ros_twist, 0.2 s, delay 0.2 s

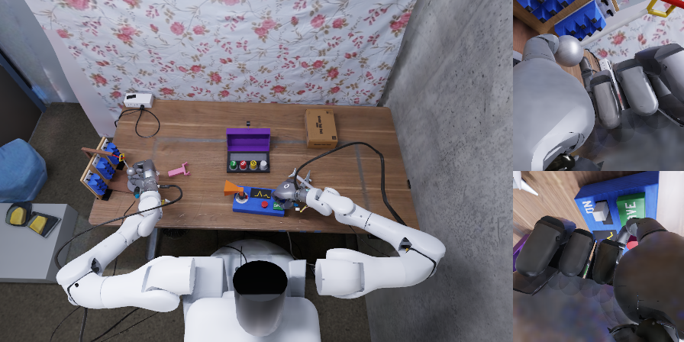R 381 -107 78, 0 -1 -100, -85 -52 0, 0, tips -48 -160 222, -50 -164 224, -21 -142 134, -1 -145 130, 17 -145 120. L 500 528 134, 27 96 -9, 96 -25 15, 33, tips -77 147 216, -79 194 217, -35 150 115, -16 152 116, 7 158 113. Camera -142 16 1306, 49 -2 -87, 0 -100 2

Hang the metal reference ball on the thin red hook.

right_twist: {linear: {x: 0.000, y: 0.000, z: 0.000}, angular: {x: 0.00, y: 0.00, z: 0.00}}
right_gripper: {position: 0.000}
right_thumb: {thumb_x: 0.000, thumb_y: 0.000, thumb_z: 0.000}
right_index: {index_x: 0.000, index_y: 0.000, index_z: 0.000}
right_middle: {middle_x: 0.000, middle_y: 0.000, middle_z: 0.000}
right_ring: {ring_x: 0.000, ring_y: 0.000, ring_z: 0.000}
right_little: {little_x: 0.000, little_y: 0.000, little_z: 0.000}
left_twist: {linear: {x: -0.001, y: 0.004, z: -0.029}, angular: {x: -0.01, y: 0.00, z: 0.01}}
left_gripper: {position: 0.000}
left_thumb: {thumb_x: 0.000, thumb_y: 0.000, thumb_z: 0.000}
left_index: {index_x: 0.000, index_y: 0.000, index_z: 0.000}
left_middle: {middle_x: 0.000, middle_y: 0.000, middle_z: 0.000}
left_ring: {ring_x: 0.000, ring_y: 0.000, ring_z: 0.000}
left_little: {little_x: 0.000, little_y: 0.000, little_z: 0.000}
